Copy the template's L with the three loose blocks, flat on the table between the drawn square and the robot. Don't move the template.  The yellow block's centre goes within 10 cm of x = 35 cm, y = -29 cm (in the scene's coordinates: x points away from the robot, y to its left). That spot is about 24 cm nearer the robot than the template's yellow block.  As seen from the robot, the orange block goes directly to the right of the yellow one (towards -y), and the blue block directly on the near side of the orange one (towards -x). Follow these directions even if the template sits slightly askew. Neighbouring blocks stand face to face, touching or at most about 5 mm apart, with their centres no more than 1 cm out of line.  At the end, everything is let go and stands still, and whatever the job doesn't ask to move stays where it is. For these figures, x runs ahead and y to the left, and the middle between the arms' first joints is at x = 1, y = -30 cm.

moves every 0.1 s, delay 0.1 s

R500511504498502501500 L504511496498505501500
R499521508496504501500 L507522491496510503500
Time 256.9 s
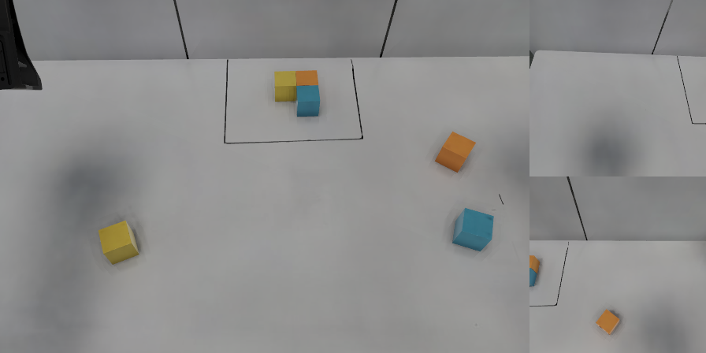C555 R583577334499566575600501500074 L429579329500569572600497503074

R499532512492509502500 L509530488493516505500
R500543513488513503500 L511536485490521506500
R500548511485515504500 L513536485489525506500
R501546510484517505500 L515537484488527506500
R502542509485518505500 L515541483486527507500
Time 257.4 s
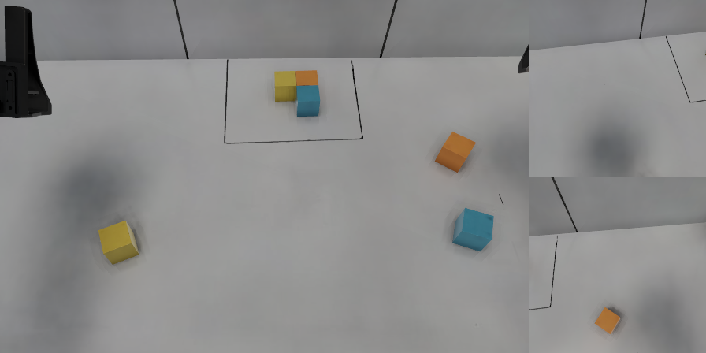C555 R583587339504573568599504490074 L430586327507572569599503486074

R501539510486518504500 L515544481484528507500
R500537508486518504500 L515546479484528507500
R499537507485517504500 L514545478483528507500
R500539505484517504500 L514544477484528507500
R500540504483518504500 L514543477484528507500
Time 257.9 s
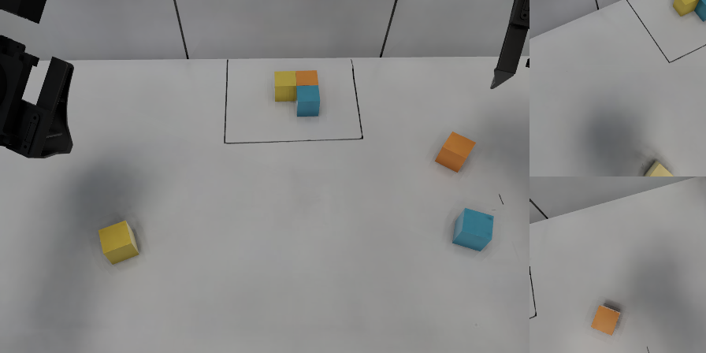C555 R583600345512583554595506470074 L434596324519581556590509457074

R500541502483518504500 L513543476484528507500
R499540502483518504500 L512542475484527507500
R499540501483517504500 L512542475484527507500
R499540501483517504500 L511541474484527506500
R500539500485515503500 L510539475484526506500
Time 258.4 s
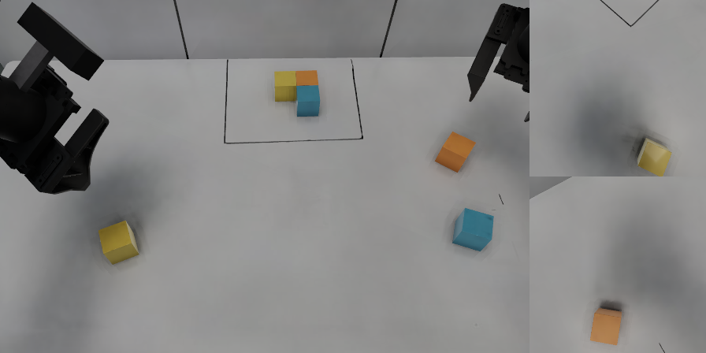C555 R582613350515592537587505451074 L438607320525589538572510431074

R500536498487512502500 L509536476485523506500
R500531496489509501500 L508531478487520505500
R501521495492506500500 L507528478488516504500
R501513494494504500500 L504526480490512503500
R502509493495503499500 L503524480490510502500
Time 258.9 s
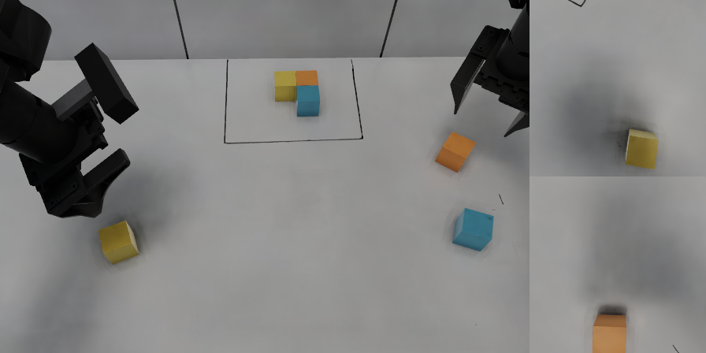C555 R581622352516595526581503442074 L441615317526594523552506415074

R502508494495502499500 L503523481491508502500
R502509493495502499500 L504522483492507502500
R502509493495502499500 L504522483492507502500
R502509493495501499500 L504521485492507502500
R501507494496501499500 L502519488493505501500
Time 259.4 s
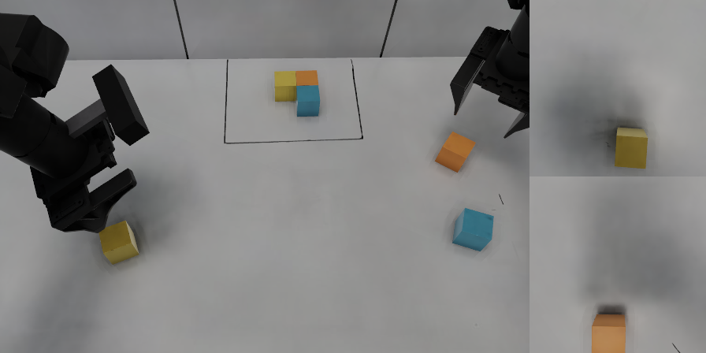C555 R581623352516596525580501440074 L442619314526595517546503411074

R501504497 L501516489494504501500
L501514490495503501500
L501513490495502501500
L501512490495502501500
L501512489495502501500
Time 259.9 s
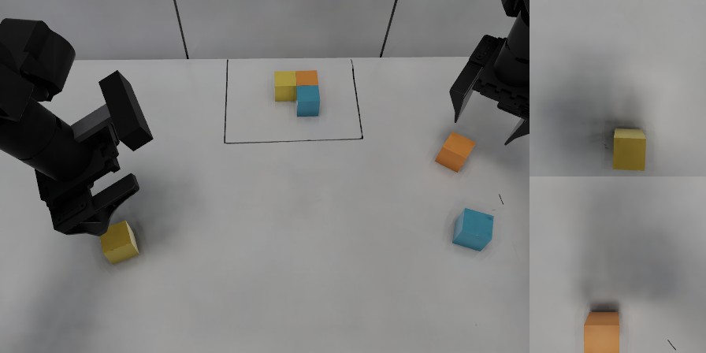C555 R581625350517596521580499440074 L443620314526595516544503410074

L500511490495502501500
L500506494497501500500
L500502497
hold
hold
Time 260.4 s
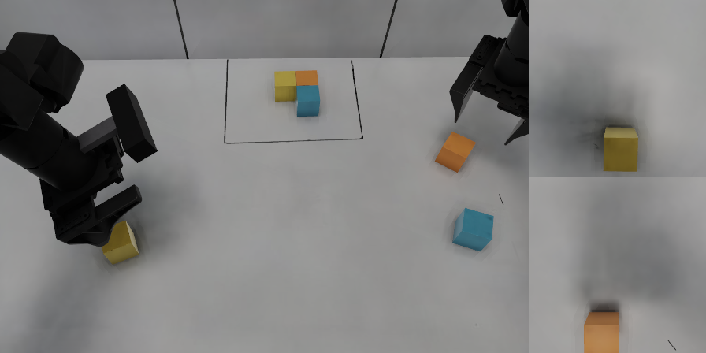C555 R581625350517596521580499440074 L443623311525596511543499410074

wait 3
R495501503 L500503499
R489504506 L499508499
R488505507 L498514499500501500500
R487507505500499500500 L498517501
R491510501 L499521503
R495511500 L499525505502501499500
R497517497 L500526506
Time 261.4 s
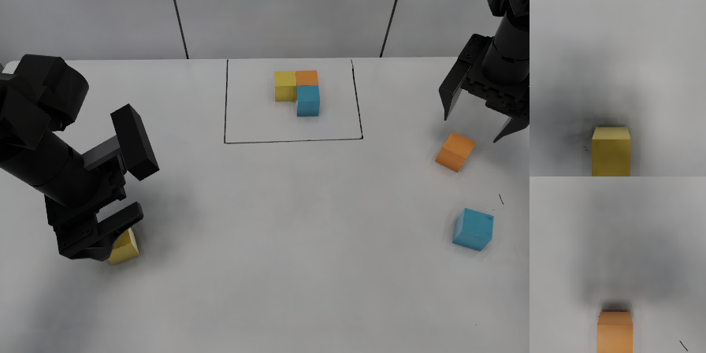C555 R578625352517596522580500440074 L442629309525596508542497409074

R496525493 L501525508503501499500
R496531491 L502520511504500499500
R496530492 L502514512504500499500
R497526496 L503510511504499499500
R498522497 L502507510503499499500
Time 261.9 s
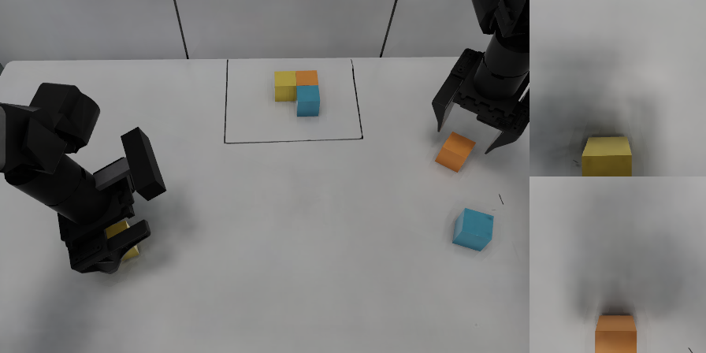C555 R577632351517596522580500440074 L442637308526596508541497409074

R499518497 L501506507
R499517496 L501506505
R499517496 L501506504
R500518495 L501507503
R500519494 L501507503
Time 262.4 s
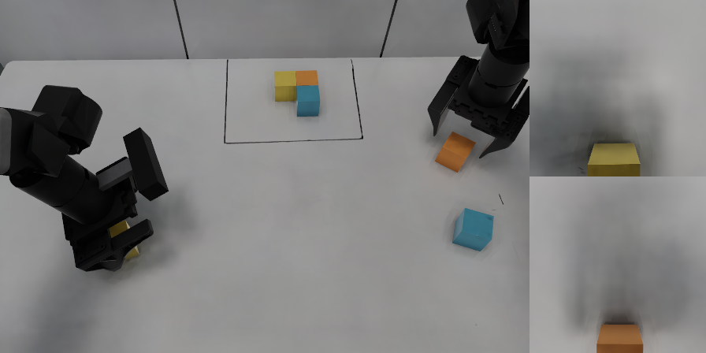C555 R577636353517596524580501440074 L443639310526596510541498409074

R500517493 L501506503
R500514492 L501504504
R500511493 L501503503
R500509493 L501503503
R501509492 L501502503
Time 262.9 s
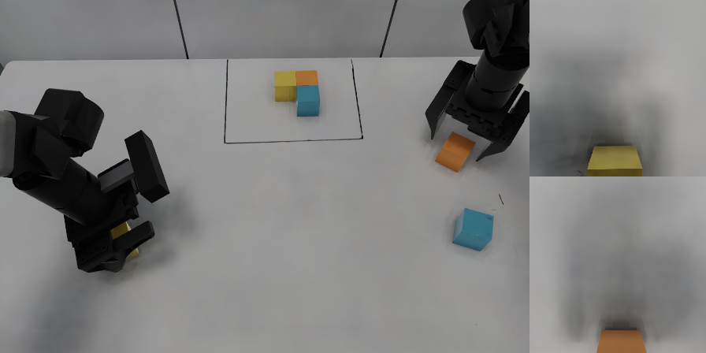C555 R577638353517596524580501440074 L443640310526596510541499409074

R500509492 L501502502
R500508492 L501502502
R500506495 L501501502
R500502498
hold
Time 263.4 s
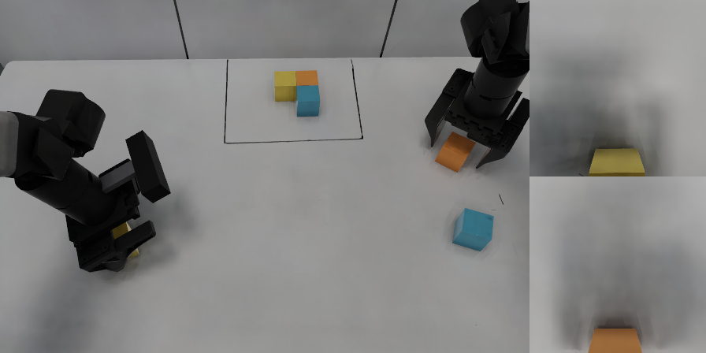C555 R577641351517596522580499440074 L443641310526596510541499409074

hold
hold
R499499500500500500460 L500499500500500500460
R500499500500500500460 L500499500500500500460
R500499500500500500460 L500499500500500500460
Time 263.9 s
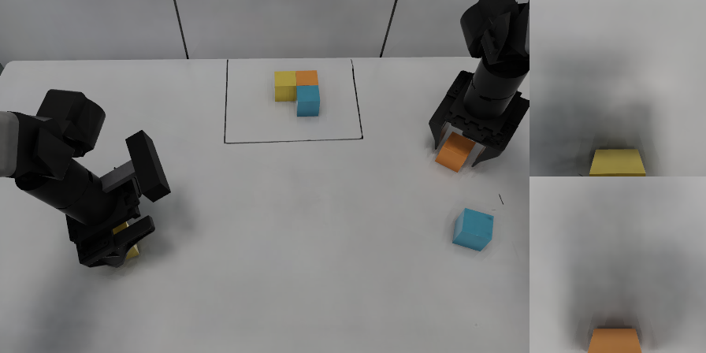C555 R577641351517596522580499440049 L443641311526596510541499409049

R500499500500500500462 L500499500500500500461
R500499500500500500464 L500499500500500501463
R500499500500500500464 L500499500500500501463
R500499500500500500464 L500499500500500501463
R500484500 L500489500
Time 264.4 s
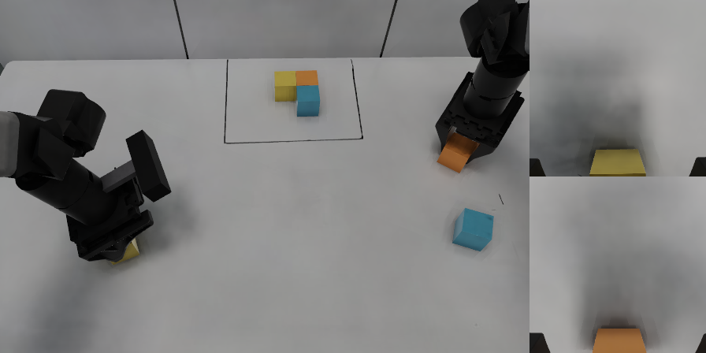C555 R577641351517596522580499440037 L443641311526596510541498409037

R500469500 L499479501
R492457497500498500490 L501472502501504500490
R484446497502496500490 L503468505503507500490
R480445495503495501490 L505471504503509500490
R471455491503491501490 L508476501501512500490
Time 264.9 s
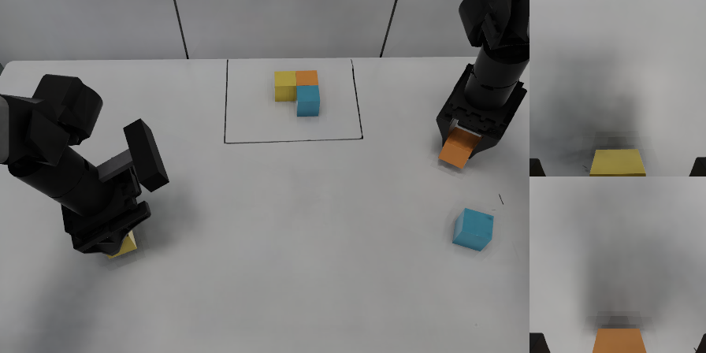C555 R575634349517597520581497442037 L444635311526596509540498408037

R466469487503489501490 L510480500500513500490
R462481483502488501490 L511481501501514500490
R459488480501487501490 L513483503501515500490
R460490480501487501490 L515485503501515499490
R462490483502487501490 L516487504501515499490
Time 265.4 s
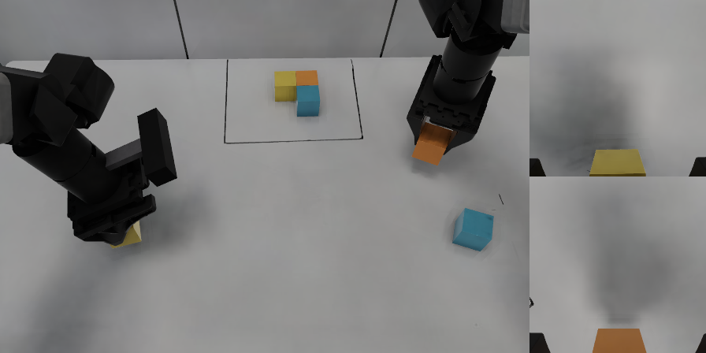C555 R560628344514596523589497455037 L448629312527596506527498404037

R461489485503487502490 L517491503501515499490
R460488486504486502490 L517494503500515500490
R460488488504486502490 L517495503499514500490
R459488488504486503490 L517495504499513500490
R459489488504486503490 L517494505500512499490
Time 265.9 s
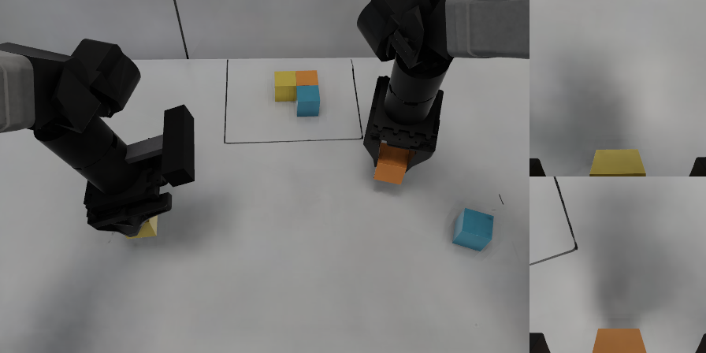C555 R544629336510597523596496473037 L454626314527596502511499401037

R459489488504486503490 L517494504500512499490
R459493488504487503490 L512496502500509499490
R458497489503487503490 L506498501500506500490
R460501491503488503490 L502499500500504500490
R466510494502492503490
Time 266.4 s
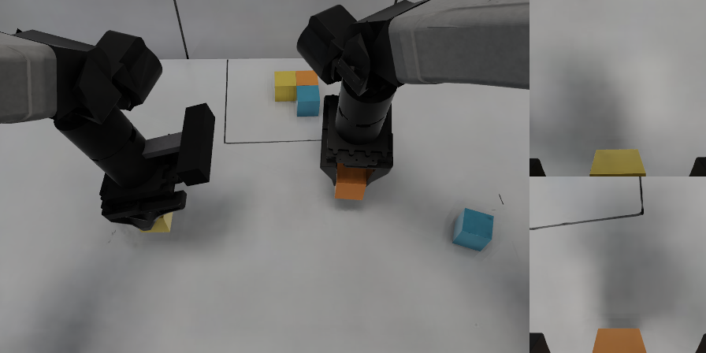C555 R528629328505596526600497491037 L459625315528596499502499400037

R473516498502495503490
R479518501502498503490 L501499501
R483516502502500503490 L501499501
R487514501 L501499502
R491511500 L501499501
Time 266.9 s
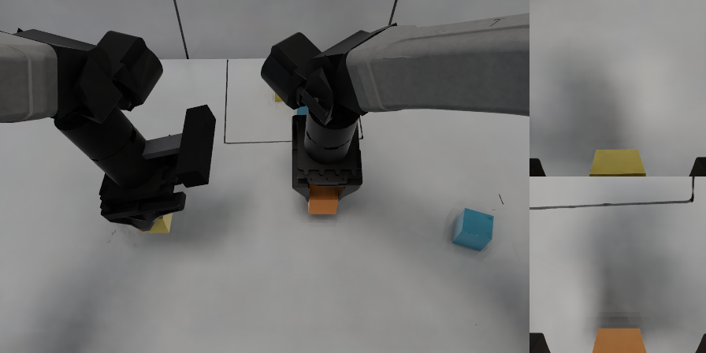C555 R519634326502596527600498498037 L459625315528596499500499400037

R493510500
R495510501
R495511501
R495512499
R495512499
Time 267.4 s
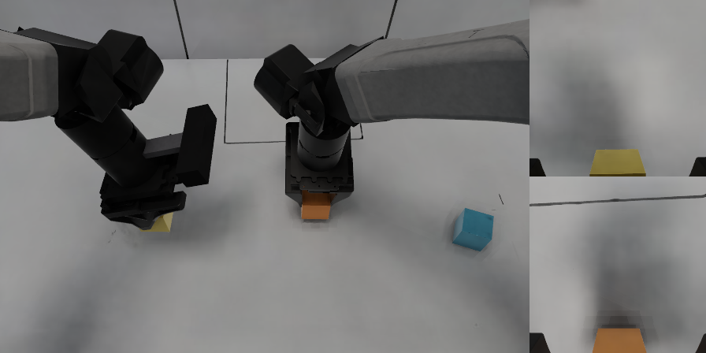C555 R517638326502596528600499497037 L459625315528596499499499400037

R495511499
R497508500
R498505501
R499503501
R499502501
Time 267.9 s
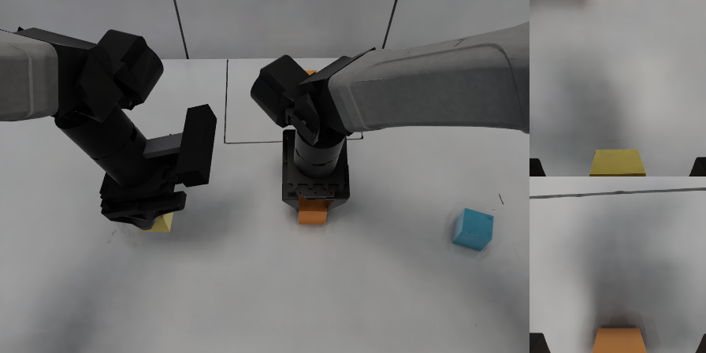C555 R516640325501596527600499497037 L459625315528596499499499400037

R499502501
R499502501
R500502500
hold
hold
hold
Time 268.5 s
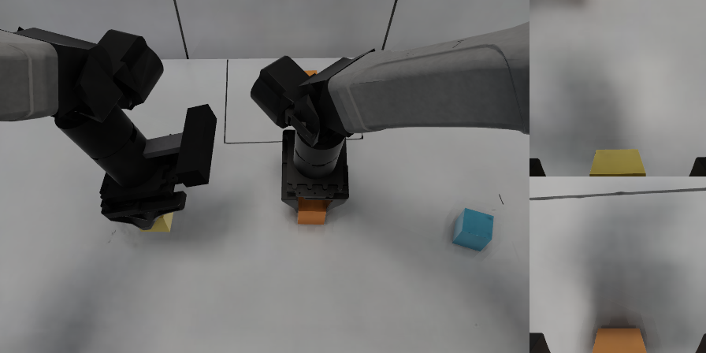C555 R516641325501596528600500497037 L459625315528596499499499400037

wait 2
R500500500500500500530
R500500500500500500530
R500500500500500500529
R500500500500500500509
hold
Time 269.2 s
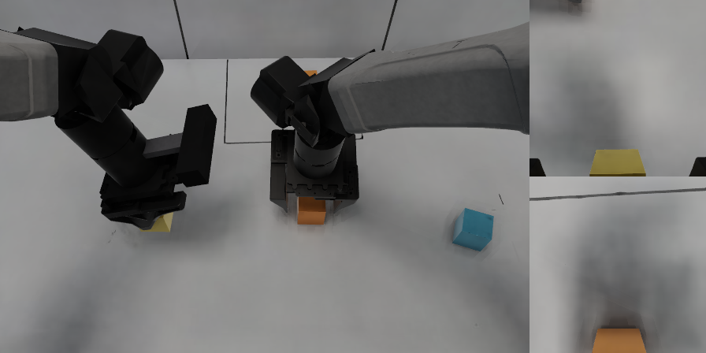C555 R516641325501596528600500497067 L459625315528596499499499400037

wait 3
R500486497
R500471494
R500469493
R502455493 L507500502
R503443495503501502500 L514500504
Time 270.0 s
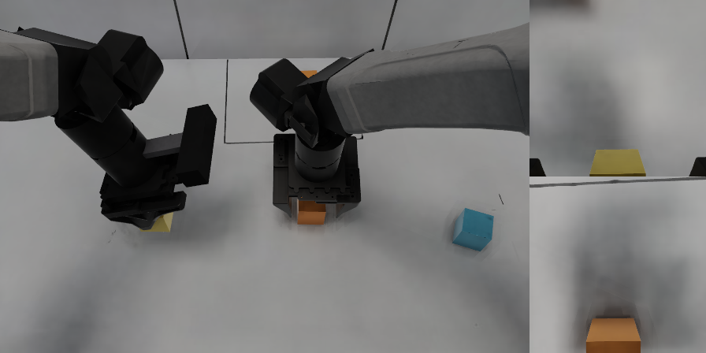C555 R517640323504597525600497497066 L459625315528596499499499400037

R505436495504502503500 L519500507
R518445495503504503500 L525501511
R531458493502505502500 L527502512
R541471490501507500500 L529502513500497500490
R550485489499508499506 L530502513500496501490
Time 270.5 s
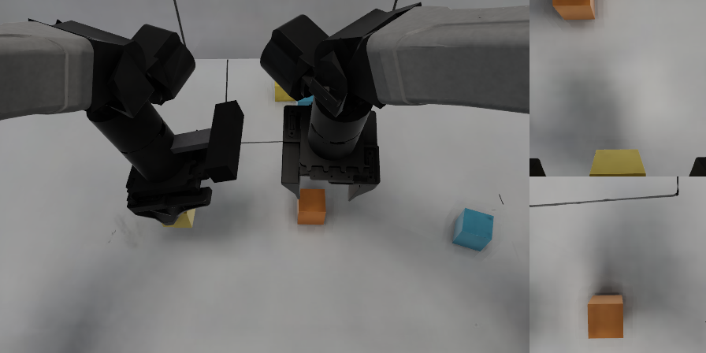C555 R521624321502596529600500494066 L468625317528596497496499400037

R551491491499508499506 L530502514500496501490
R549492493500507500500 L530502514500496501490
R546491496502506502500 L528505514500496501490
R543490498504505503500 L527507513500496502490
R541490499504505503500 L526508512500497502490
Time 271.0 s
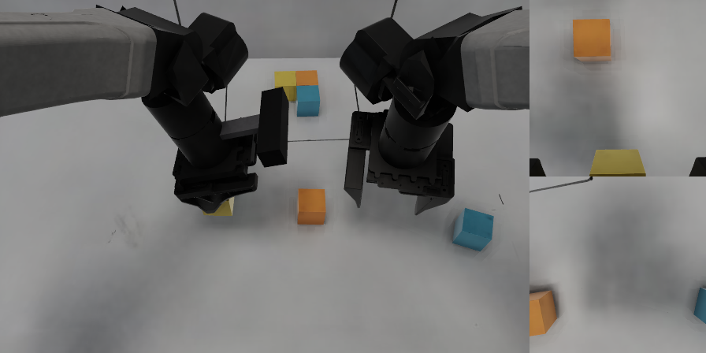C555 R542624316509597524598496481072 L482625322530595498496499400037

R540491500504504503500 L524514511500497503490
R540493500504504503500 L522518511501497503490
R540494498504504504500 L520523511501496503490
R540494498504503504500 L516525511501496502490
R537493499504503504500 L512524512502497501490
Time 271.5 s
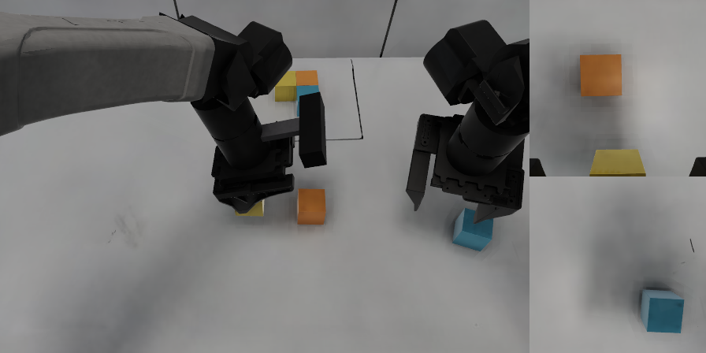C555 R561625314512596524595496470072 L492631324529596496496497400037

R531493500504502503500 L509521512503497501490
R525493501504500503500 L508517512503497501490
R519493500503499503500 L507513511503498501490
R516493501503498503500 L505511510503498501490
R512493501503498503500 L503509509503498501490
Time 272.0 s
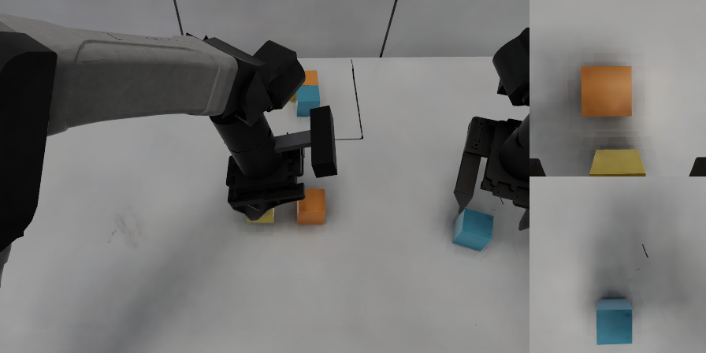C555 R575625313514596523593496464072 L495637325528596496497496400037

R510493501503498503500 L502508508503498501490
R508493501504498503500 L502509507502498501490
R507493501504498503500 L501509506502498502490
R507493501504498503500 L501510505
R507493502503498503500 L501510506
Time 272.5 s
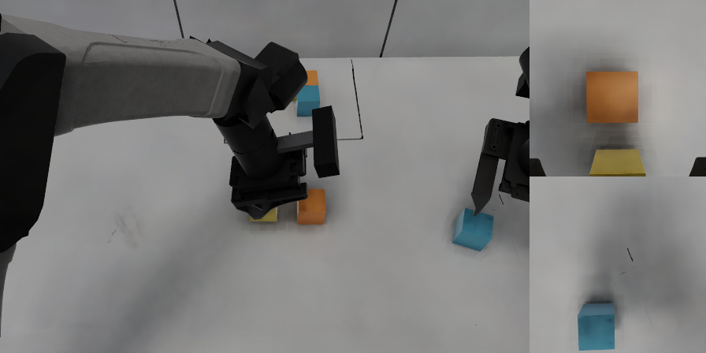C555 R579626312513596523593496463072 L496638326529596497498498400037

R505493502503498503500 L500509506
R502492502503498502500 L500507506
R500492502504498502500 L500506506
R499492502504498502500 L500505506
R499492502504498502500 L499505506
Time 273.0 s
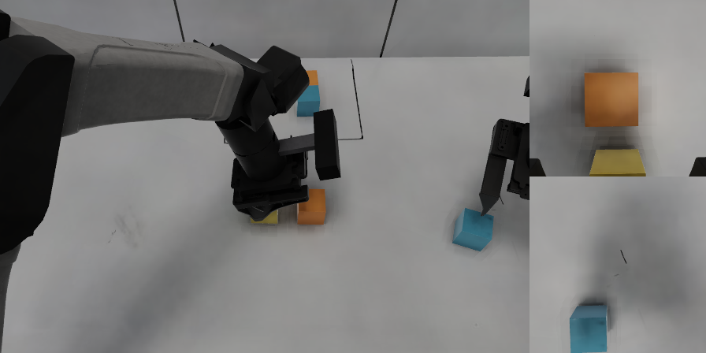C555 R581626312513596523593496463072 L496639326529596497498497400037

R498493503503498502500 L499505505
R498493503503499502500 L500503504
R499494502503499502500 L500500503
R499495502 L501499502
R500498501
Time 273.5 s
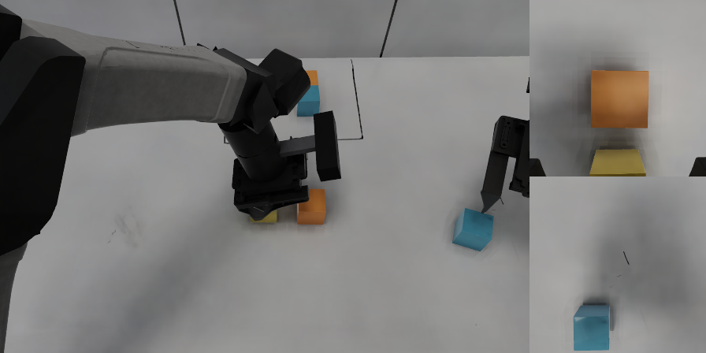C555 R581624312511596526593498464072 L496641327527596499499499400037

hold
hold
hold
R491505502 L505500498
R483509506 L511500498
R479512507 L514500498
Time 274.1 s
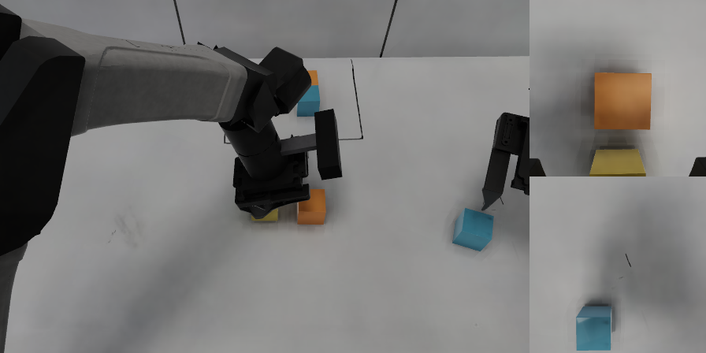C555 R580624313510596527594500465072 L497640328528596500499500400037

R479513507 L514501497
R488512506 L509501496
R495511505500503499500 L505502495
R498516502 L502502495
R498523498 L502502495
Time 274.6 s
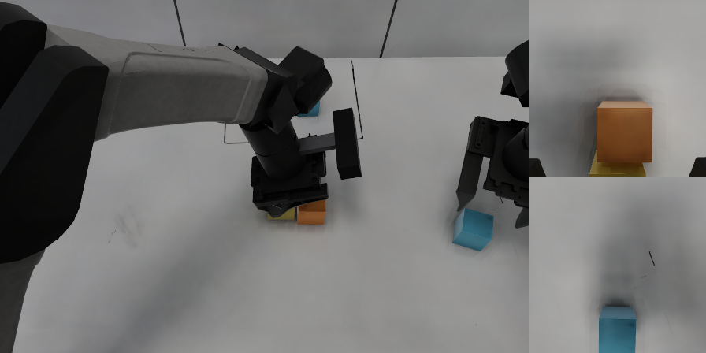C555 R574627315508596527594501466072 L503640328529596500499501400037

R499527497 L501502496
R499526499 L500502496
R500521504 L498502496
R500517506 L498502496
R500513506 L498501496
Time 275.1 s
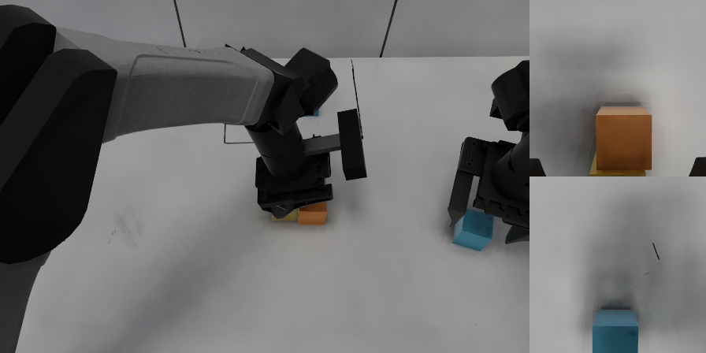C555 R574636313508596525594501465072 L504641328529596500499501400037

R500512504 L498501496
R501512503 L499501497
R501513502 L499501498
R501514502 L500501499
R502512501
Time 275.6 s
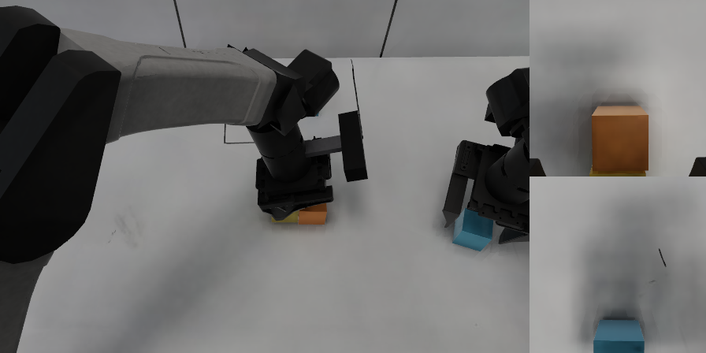C555 R574639314508596527594502465072 L504641327527596499499499400037

R502509501
R501506500
R501505500
R501505499
R502505499
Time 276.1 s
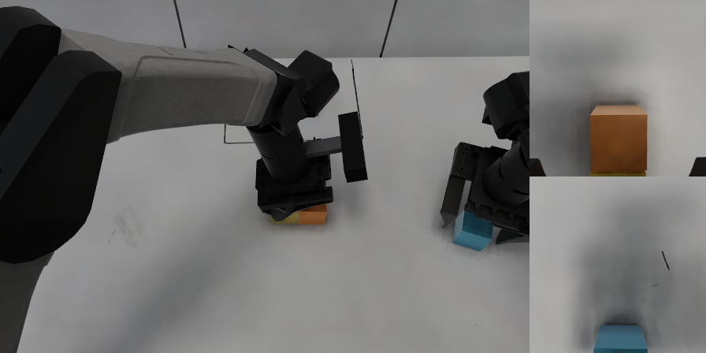C555 R574641315508596527594502465072 L504641327527596499499499400037

R502504499
R501502499
hold
hold
hold
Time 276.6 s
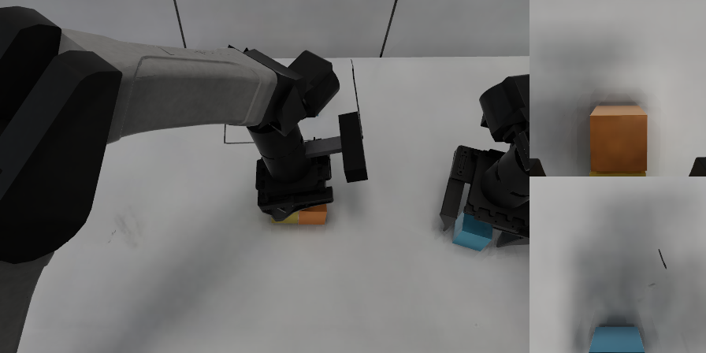C555 R574642314510596526593500464072 L504641327527596499499499400037

hold
hold
R499500501500500500460 L501500500500500499530
R499500500500500500460 L501500500500500499530
R500500500500500500460 L501500500500500499529
R500500500500500500463 L501500500500500499509
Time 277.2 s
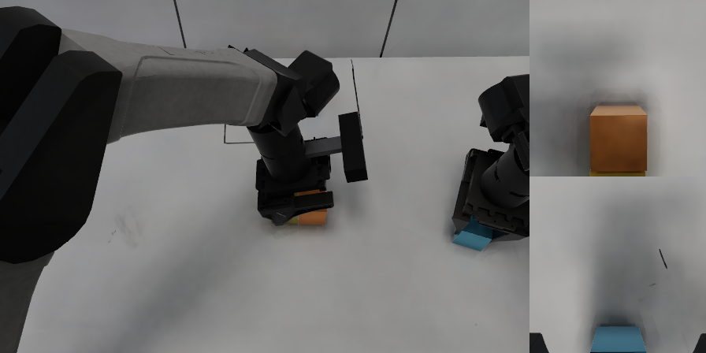C555 R574642314510596526593500464037 L504641327527596499499499400062

R500500500500500500464
R500500500500500500464
R500500500500500500464
hold
R500484500 L496486499
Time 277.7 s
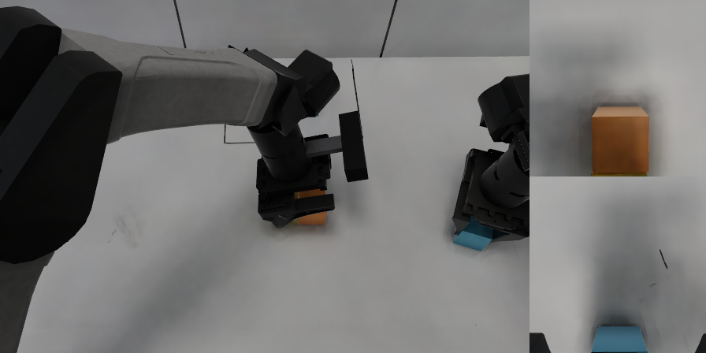C555 R574642315510596526593500464037 L504641327528596499499499400066

R500468500 L493471499
R488451499500498500490 L485453499
R476439501502495501490 L480434500
R463453498502493501490 L473432501502498498500
R459473491499493500490 L467440500502496498500
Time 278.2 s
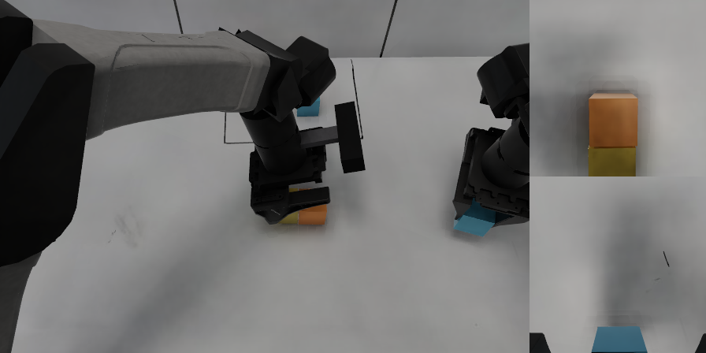C555 R569630316509595528595500468037 L501633326526596498501497400066

R459491484496494499490 L462455495501495499500
R460497485496494499490 L456472490499495501500
R460497491498495499490 L452483485497495502500
R459497496499495500490 L451486486498495502500
R472495500 L467488490
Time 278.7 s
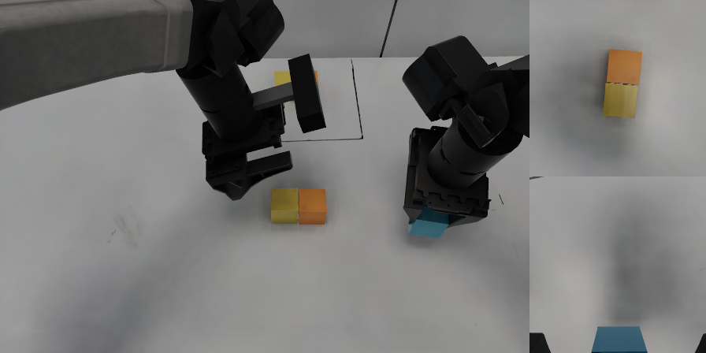C555 R551627311506596527598499481037 L487619326527596502510499401066

R472496500500497500490 L469485492500498499500
R469496498501496500490 L466485493501497499500
R461497497501495500490 L459485490501496499500
R454500496500493500490 L454483491501495499500
R455502498500494500490 L455483491501496499500
